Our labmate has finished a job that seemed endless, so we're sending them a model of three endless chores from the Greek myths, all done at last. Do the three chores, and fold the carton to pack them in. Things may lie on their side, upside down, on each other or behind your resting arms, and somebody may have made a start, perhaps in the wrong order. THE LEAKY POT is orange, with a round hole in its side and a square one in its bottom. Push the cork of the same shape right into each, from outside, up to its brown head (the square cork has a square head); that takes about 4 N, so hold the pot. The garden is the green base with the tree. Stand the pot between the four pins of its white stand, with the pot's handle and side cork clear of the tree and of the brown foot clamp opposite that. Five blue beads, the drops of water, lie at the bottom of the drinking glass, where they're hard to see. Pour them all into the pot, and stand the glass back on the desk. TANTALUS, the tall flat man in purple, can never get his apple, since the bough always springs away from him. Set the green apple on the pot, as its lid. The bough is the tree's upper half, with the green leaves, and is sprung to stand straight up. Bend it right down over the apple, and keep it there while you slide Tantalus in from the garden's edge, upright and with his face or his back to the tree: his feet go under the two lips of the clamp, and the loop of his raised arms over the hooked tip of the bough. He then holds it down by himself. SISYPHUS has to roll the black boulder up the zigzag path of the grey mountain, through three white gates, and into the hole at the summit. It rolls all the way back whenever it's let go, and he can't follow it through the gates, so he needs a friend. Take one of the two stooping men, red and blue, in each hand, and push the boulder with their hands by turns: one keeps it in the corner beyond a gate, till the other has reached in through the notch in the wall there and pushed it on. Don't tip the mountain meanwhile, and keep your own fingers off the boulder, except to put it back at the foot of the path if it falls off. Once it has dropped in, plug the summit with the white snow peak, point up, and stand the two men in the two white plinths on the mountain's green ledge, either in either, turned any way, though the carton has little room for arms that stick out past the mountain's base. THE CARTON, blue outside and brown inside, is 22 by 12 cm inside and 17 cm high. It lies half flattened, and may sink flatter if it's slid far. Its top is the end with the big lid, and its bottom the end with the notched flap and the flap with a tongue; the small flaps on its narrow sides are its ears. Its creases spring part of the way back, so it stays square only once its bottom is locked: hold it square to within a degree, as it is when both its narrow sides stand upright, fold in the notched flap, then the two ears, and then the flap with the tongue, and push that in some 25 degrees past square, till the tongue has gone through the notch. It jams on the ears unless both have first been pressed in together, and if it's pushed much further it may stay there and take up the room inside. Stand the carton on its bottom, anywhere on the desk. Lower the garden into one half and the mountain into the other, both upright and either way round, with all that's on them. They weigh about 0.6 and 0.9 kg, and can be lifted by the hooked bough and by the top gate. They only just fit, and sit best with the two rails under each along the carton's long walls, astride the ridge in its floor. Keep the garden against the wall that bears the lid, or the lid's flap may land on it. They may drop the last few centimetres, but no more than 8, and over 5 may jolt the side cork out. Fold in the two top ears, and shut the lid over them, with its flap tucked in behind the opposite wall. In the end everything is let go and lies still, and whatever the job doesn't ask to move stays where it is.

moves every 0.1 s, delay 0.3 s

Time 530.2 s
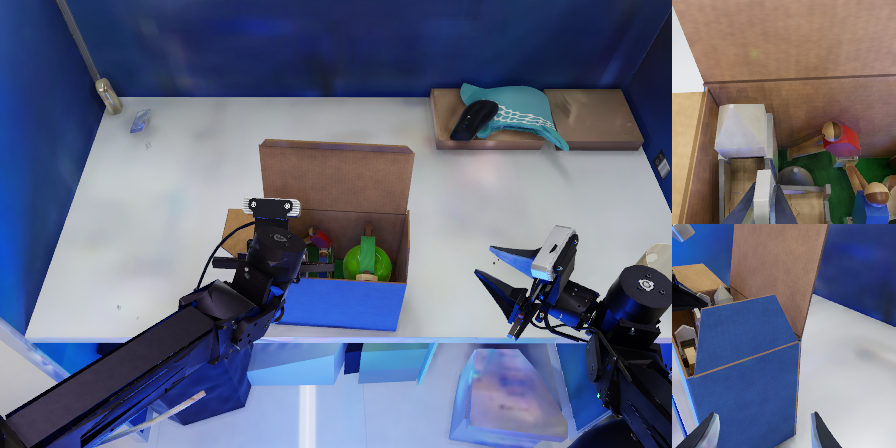C556 R552660345419507559558496581042 L481674361507557582600499492006

R497507496496498501500
R497509496496498501500
R497509496496497501500
R498508496496498501500
R498508497496498502500
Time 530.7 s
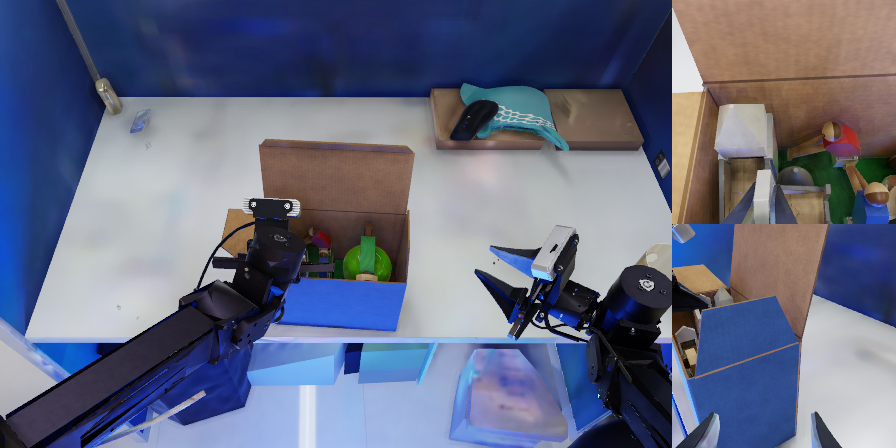C556 R552660345419507559558496581042 L481674361507557582600499492006

R497508497496498502500
R497508496496497501500
R498508496496498501500
R498508496496498502500
R497507496496498502500
